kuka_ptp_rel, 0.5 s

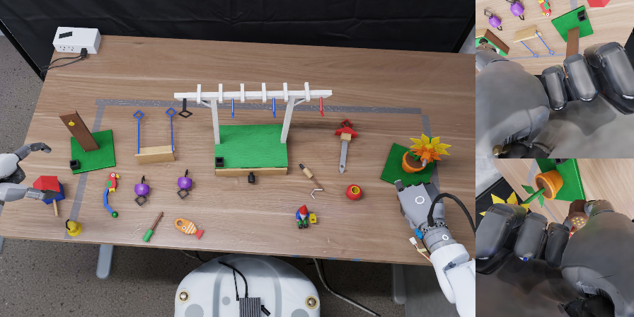R joints -112 -57 23 -121 -64 -7 -2, 433 -389 102, 44 -21 -87, -90 -9 -43, 25, tips -45 -149 234, -43 -182 235, -20 -146 137, 1 -146 132, 19 -154 122. L joints 118 51 -64 -114 -6 -12 -38, 370 471 279, 16 -51 -85, 93 37 -5, 96, tips -48 118 233, -51 231 232, -8 146 136, 12 148 131, 31 153 121. Camera 26 25 1133, 43 2 -90, 5 -100 0

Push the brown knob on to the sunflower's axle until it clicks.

R: PTP_REL {A1 -3.16, A2 0.35, A3 -1.81, A4 2.62, A5 -17.94, A6 -6.40, A7 -11.43}
R: GRIP(0.0)
L: GRIP(96.0)
